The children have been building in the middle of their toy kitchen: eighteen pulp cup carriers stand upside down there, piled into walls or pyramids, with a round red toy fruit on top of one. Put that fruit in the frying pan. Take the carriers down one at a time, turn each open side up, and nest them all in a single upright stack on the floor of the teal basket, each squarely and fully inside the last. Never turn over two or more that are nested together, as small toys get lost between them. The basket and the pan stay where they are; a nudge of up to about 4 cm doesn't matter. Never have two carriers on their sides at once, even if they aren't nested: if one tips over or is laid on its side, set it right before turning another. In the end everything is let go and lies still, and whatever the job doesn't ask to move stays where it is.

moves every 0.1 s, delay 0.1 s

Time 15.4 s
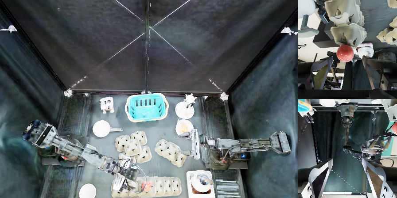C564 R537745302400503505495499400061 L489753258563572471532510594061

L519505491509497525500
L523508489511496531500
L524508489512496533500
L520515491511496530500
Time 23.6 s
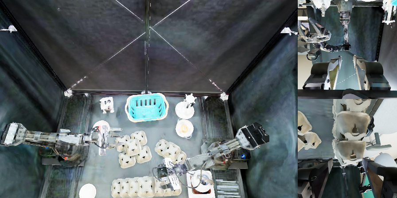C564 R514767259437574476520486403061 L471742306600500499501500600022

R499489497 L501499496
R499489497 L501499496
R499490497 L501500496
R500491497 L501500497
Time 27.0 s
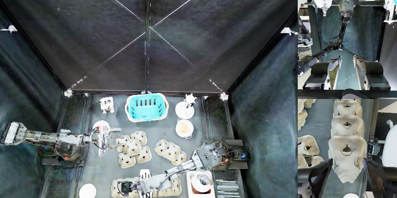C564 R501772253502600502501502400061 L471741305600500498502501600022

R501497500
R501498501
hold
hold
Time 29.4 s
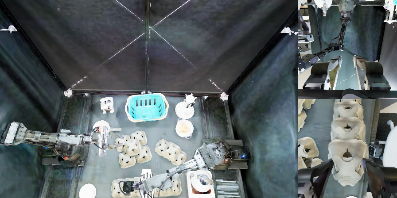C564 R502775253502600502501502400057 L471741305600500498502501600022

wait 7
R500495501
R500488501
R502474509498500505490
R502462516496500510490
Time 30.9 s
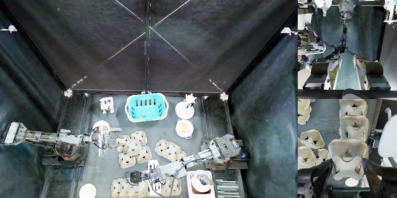C564 R505761263477597494502495400057 L471741305600500498502501600022

R505482550494503539490
R504486548496503539490
R503489545499504539490
R502490544500505539490
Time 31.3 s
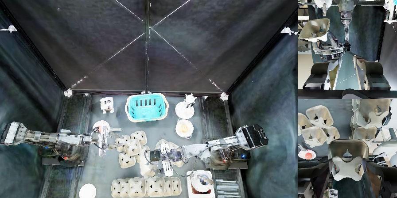C564 R508753279435575489504489401057 L471741305600500498502501600022

R500491542502506538490
R499491543503507538490
R499493537504507535490 L506502499
R499493534504507531490 L513504499
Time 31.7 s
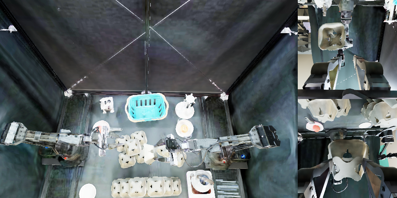C564 R509749293407538496502493400057 L471742305600500498502501600022

R498496527504506525490 L528505498
R498498522504505520490 L540506497500501499500
R497501516503504513490 L550504496
R497503513502503508490 L553502497
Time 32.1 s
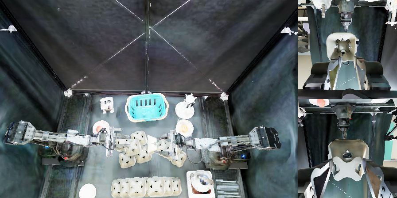C564 R509745301400507502497498400057 L481744304600501498502501600022

R496506508501502503490 L550499499
R496507506 L546497500
R496508505 L538496501
R496507504 L531494503
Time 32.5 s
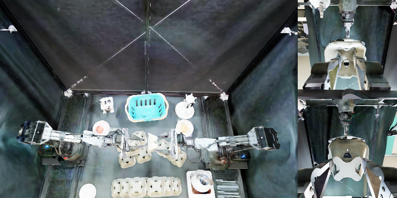C564 R509744303400500504496498400057 L499746302600501497503500600022

R496508504 L521494503
R497506503 L513494504
R498502503 L506494505
L502495505
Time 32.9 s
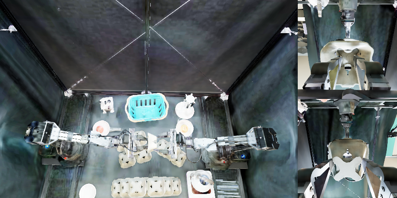C564 R509746303400502504496498400057 L506746302600501496504500600022

L500494505
L499494505
L499494505
L499494505
L499494504
L499495503
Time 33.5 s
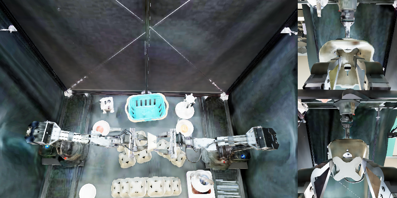C564 R509746304400502505495499400057 L507746302600501497503500600022

L499495501
L499497501
L499498500
hold
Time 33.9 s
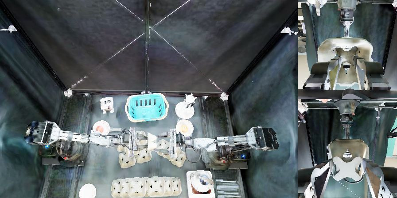C564 R509746304400502505495499400057 L506745303600500497503501600022

hold
hold
L500500500500500500539
L500500499500500500539
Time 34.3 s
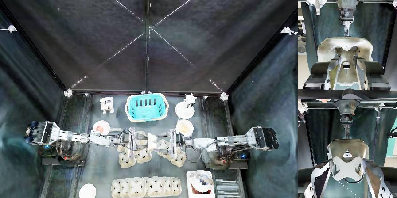C564 R509746304400502505495499400057 L506745303600500497503501600028

L500500500500500500526
L500500500500500500514
L500500500500500500514
L500500500500500500514
R500499499500500500514 L500500500500500500514
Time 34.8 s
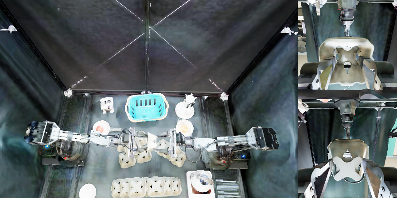C564 R509746304400502505495499400057 L506745303600500497503501600046

R500499499500500500505 L500500500500500500514
R507499498 L494500503500499501514
R514501497500499499500 L488500507500499502514
R527510485498496493500 L481503522503495509514
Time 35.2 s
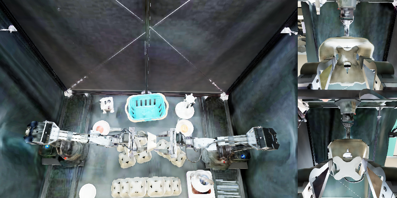C564 R509745304400502505495499400060 L506744303600499497503501600046

R536520475496493486500 L477506536505492516514
R535530457494488478500 L480508551506489526514
R531539446494485472500 L485510560506487532514
R523545438496483467500 L492508564505488535514
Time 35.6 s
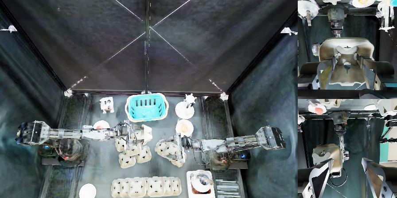C564 R519750294402518496503494400060 L499744316598520508493495600046

R517544436497483466500 L496507565504489537514
R511538440499486468500 L500513563501491539513
R508536443500488470500 L502516562498492539513
R505529453502490476500 L504521561495494539513
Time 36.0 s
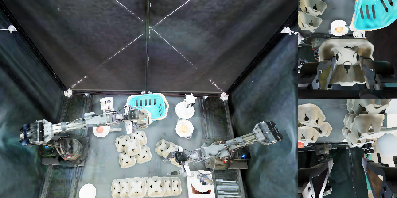C564 R525765272419554477518486403060 L499747338578559521485486598046

R503524462503493480500 L505524559493495539513
R502516475502496486500 L505530555490497538513
R502510482502497491500 L505535551488498538513
R501505491501499496500 L504541542487499534513
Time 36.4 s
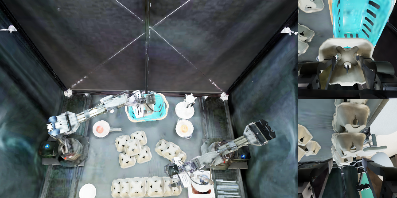C564 R526773260435571473523484404060 L502755359542589517486487598047

R501502495 L503545533487500530513
R501500498 L501542521490501521513
L500540512493501514513
L500528505496501507513
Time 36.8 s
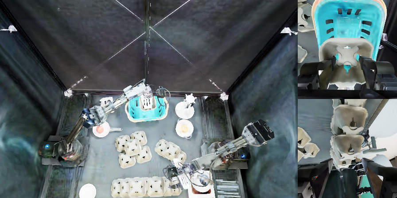C564 R526774259437573473523484404060 L504771371510599505489496599047

L500518501498501504513
L500507499499501502513
L500501499500500501513
L500499499500500500513
